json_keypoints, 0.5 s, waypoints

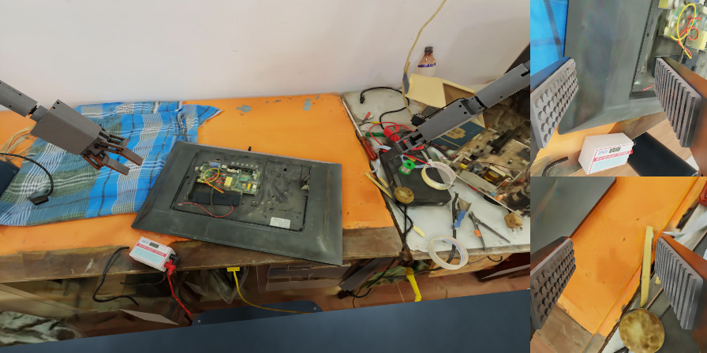R 486 -396 128, 15 45 -88, 47 -82 -33, 52. L 511 298 129, -6 -59 -81, -3 -81 59, 51. Base. Head -6 53. Camera 61 -5 634, 60 -6 -80, -10 -100 1
{"right": {"points": [468.2, -449.8, 234.3, 469.4, -366.8, 140.5, 503.5, -425.9, 116.5]}, "left": {"points": [518.5, 368.3, 225.8, 510.3, 269.0, 150.2, 512.2, 326.1, 108.2]}, "base": [0.0, 0.0, 0.000], "head": [-0.099, 0.920]}

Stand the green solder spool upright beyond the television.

{"right": {"points": [453.0, -524.7, 246.5, 451.9, -469.4, 133.9, 508.1, -516.4, 134.1]}, "left": {"points": [518.5, 368.3, 225.8, 510.3, 267.9, 151.0, 512.2, 327.1, 107.5]}, "base": [-0.3, 0.0, 0.000], "head": [-0.099, 0.918]}
